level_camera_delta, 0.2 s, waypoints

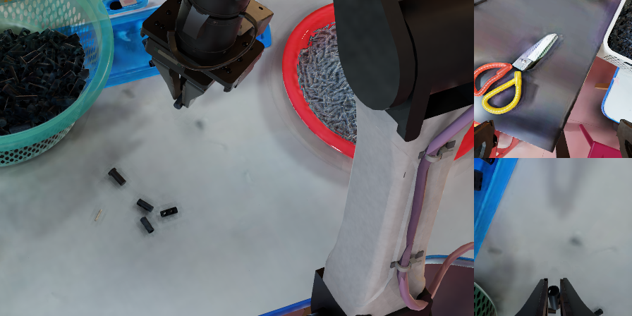R 56 711 540, -9 100 -2, 84 7 -54, 8. L -329 453 60, -35 88 32, 66 -1 75, 90. Camera 765, 13 83 54, 99 -15 0

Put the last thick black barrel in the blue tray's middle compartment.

R480500550492508512493 L500500500
